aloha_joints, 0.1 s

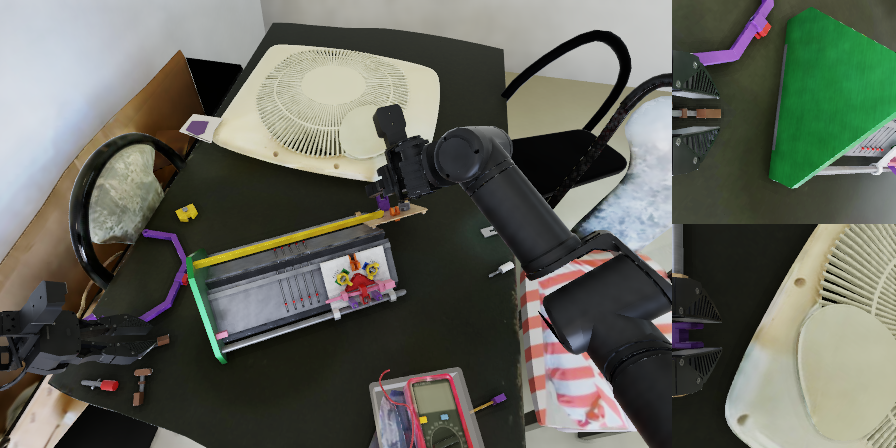R joints -66 -11 38 -55 -69 67 -35, 690 -98 85, 52 9 -85, 20 -98 1, 25. L joints -75 85 -97 -81 46 -6 -59, 421 401 51, 22 -61 -76, -94 -34 0, 28. Camera 142 78 750, 57 -8 -82, -13 -99 0
[-1.301, 1.478, -1.698, -1.417, 0.795, -0.108, -1.038, 0.26, -1.149, -0.197, 0.656, -0.958, -1.213, 1.177, -0.606, 0.23]

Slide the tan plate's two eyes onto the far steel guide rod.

[-1.301, 1.478, -1.698, -1.417, 0.795, -0.108, -1.038, 0.26, -1.143, -0.150, 0.647, -0.947, -1.222, 1.166, -0.650, 0.00]
